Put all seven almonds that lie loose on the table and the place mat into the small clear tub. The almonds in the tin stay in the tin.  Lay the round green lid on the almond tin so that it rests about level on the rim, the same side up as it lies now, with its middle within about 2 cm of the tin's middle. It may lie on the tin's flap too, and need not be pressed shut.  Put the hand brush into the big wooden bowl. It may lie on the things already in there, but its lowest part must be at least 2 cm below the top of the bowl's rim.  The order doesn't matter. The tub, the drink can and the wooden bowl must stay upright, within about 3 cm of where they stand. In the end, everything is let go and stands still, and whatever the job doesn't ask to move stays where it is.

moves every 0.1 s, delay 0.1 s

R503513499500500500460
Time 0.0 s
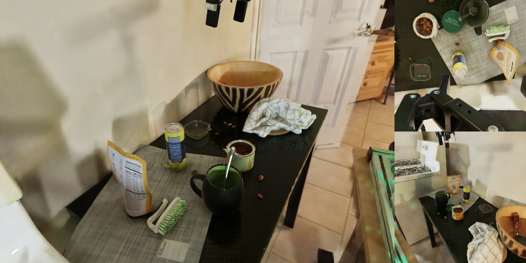C533 R510529378483598504437492423088e637463340

R507525498500499499460
R510537497500498499460
R513544497500497499460
R515546497500496499465
R516546497500495499475
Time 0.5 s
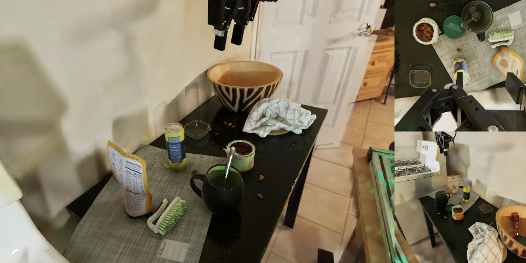C533 R512539377485599503438493422053e637463340

R516544497500495499484
R516543496500495499493
R516543496500495499500
R516543496500494499500
R515544496500494499500
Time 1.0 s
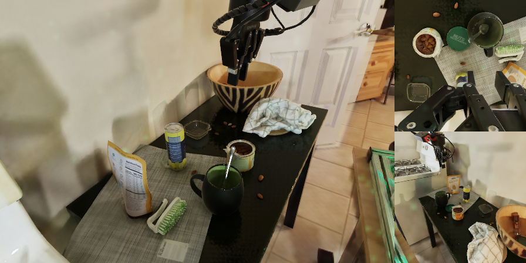C533 R517556376489599503441496420032e637463340

R514544497500494499500
R514545497500495499500
R514545497500495499500
R514544497500495498500
R514544497500494498500
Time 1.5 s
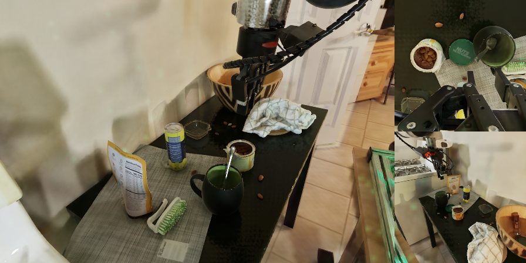C533 R522571375491600502444497417032e635462341

R513544497500494498500
R513544497500494499500
R513545497500494499500
R513545497500494498500
R513545497500494498500
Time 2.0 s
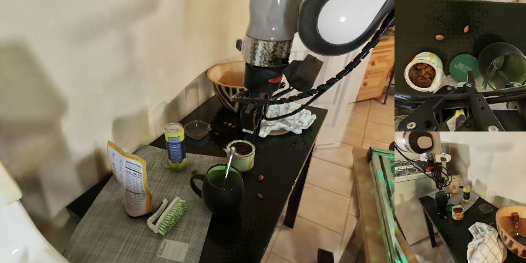C533 R527589373494600501448498414032e628462344

R512545498500494498500
R511545498500494498500
R511545499500494498500
R510546499500494498500
R509546499501494498500
